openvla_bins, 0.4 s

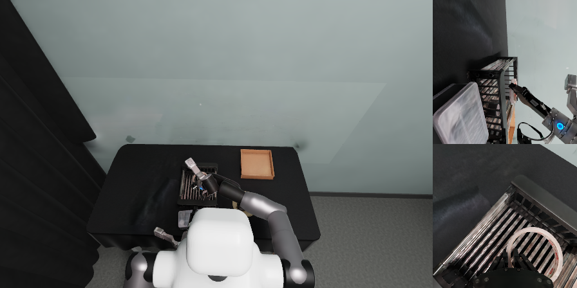R -128 224 1285, -37 12 92, 80 -47 38, 9. L -109 347 1154, 10 -57 82, 4 -82 -57, 21. Camera 1234, 1 -63 -78

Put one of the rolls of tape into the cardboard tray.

129 117 110 128 128 128 0 128 128 128 128 128 128 75
